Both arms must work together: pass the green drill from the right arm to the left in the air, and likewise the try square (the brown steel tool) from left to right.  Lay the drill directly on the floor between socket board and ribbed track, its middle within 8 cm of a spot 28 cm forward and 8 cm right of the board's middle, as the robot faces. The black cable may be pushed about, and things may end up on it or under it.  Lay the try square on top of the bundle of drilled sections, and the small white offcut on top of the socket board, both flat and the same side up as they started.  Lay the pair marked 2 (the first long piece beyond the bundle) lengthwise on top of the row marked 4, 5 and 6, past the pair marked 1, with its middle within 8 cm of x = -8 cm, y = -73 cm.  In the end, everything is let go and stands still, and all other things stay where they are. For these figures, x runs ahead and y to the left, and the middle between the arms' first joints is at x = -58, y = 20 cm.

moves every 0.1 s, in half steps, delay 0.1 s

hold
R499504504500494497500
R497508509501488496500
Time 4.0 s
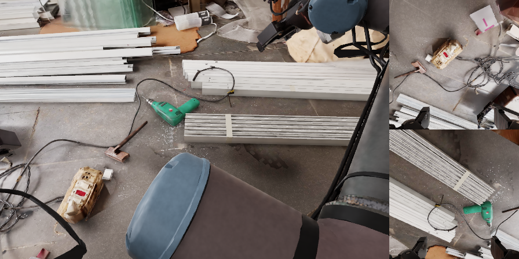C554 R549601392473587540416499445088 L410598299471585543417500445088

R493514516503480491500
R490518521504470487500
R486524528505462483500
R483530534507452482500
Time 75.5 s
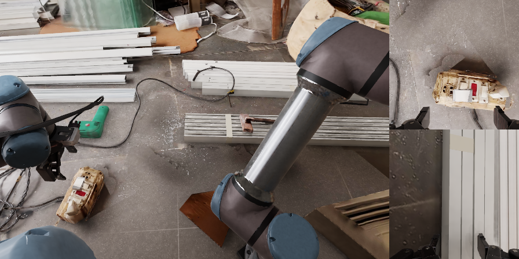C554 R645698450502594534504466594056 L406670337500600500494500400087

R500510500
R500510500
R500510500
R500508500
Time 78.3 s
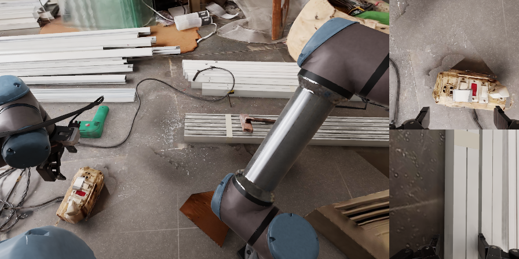C554 R645702448502594535504465594056 L406670337500600500494500400087

R498502487
R500498489
R500498489
R500498492
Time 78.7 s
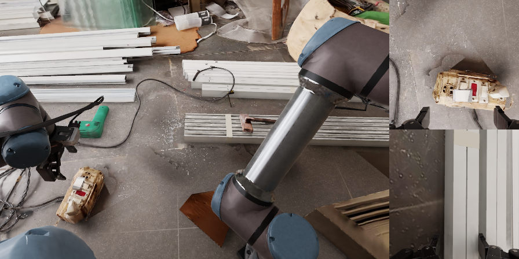C554 R645702447502594534504466594056 L406670337500600500494500400087

R500498492
R499498493
R499498493
R500498492
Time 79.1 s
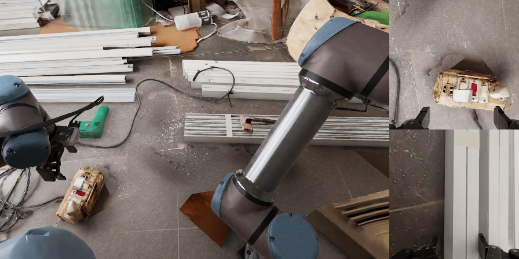C554 R645702446502594534504466594056 L406670337500600500494500400087

R500498492
R500498492
R500498492
R500498492
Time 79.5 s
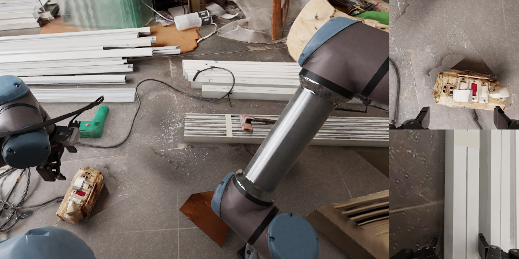C554 R645702445502594534504466594056 L406670337500600500494500400087

R500498492
R499498493
R500498494
R499498496
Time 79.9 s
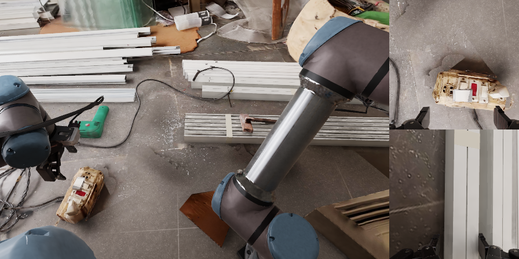C554 R645702444502594534504466594056 L406670337500600500494500400087

hold
hold
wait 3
R500498500486500500500
R500500500473500502500
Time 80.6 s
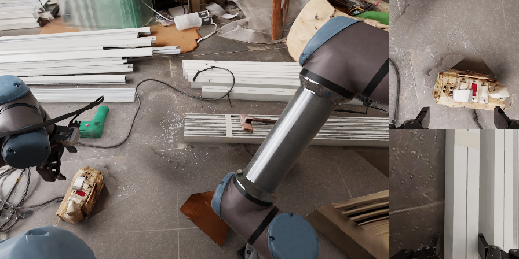C554 R645702444502594534504466594056 L406670337500600500494500400087

R500502503459500502500
R500506508449500503500
R499510507446500503500
R499512504446500503500
